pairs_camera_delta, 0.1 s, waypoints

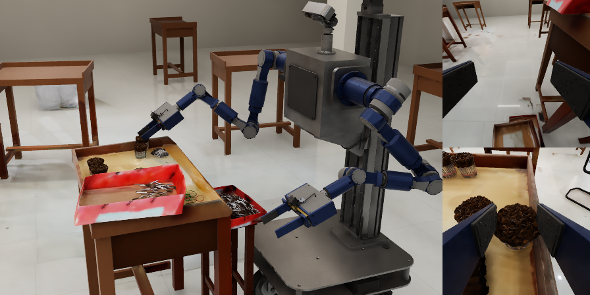R -324 -51 2144, -77 63 -13, -41 -32 86, 44. L 151 228 1509, -87 46 -19, -34 -28 90, 86. Camera 759, 0 -94 -34

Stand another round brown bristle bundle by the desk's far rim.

R: position x=-22 y=-14 z=-18 rotation rx=-0.1 ry=+2.2 rz=+0.7 grip=-44 | L: position x=+0 y=+1 z=+0 rotation rx=+0.0 ry=+0.0 rz=+0.0
